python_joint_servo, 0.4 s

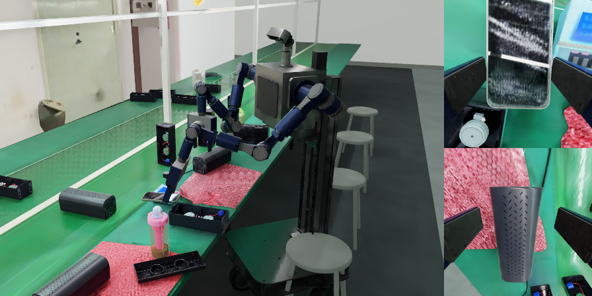R joints -71 107 85 -121 -23 140 -43, 338 -221 140, 0 -1 -100, 57 -82 0, 86. L joints -130 -103 122 -64 -9 84 -6, 607 149 84, 31 -17 -94, -50 -87 -1, 73. Camera 953 1735 884, -33 -88 -34, -94 35 0
right.servo_j([-1.238, 1.868, 1.488, -2.113, -0.403, 2.438, -0.745])
right.gripper.move(0.086)
left.servo_j([-2.261, -1.803, 2.133, -1.125, -0.154, 1.464, -0.102])
left.gripper.move(0.073)

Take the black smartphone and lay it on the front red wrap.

right.servo_j([-1.248, 1.882, 1.479, -2.124, -0.398, 2.432, -0.744])
left.servo_j([-2.257, -1.796, 2.133, -1.167, -0.169, 1.494, -0.075])
left.gripper.move(0.052)
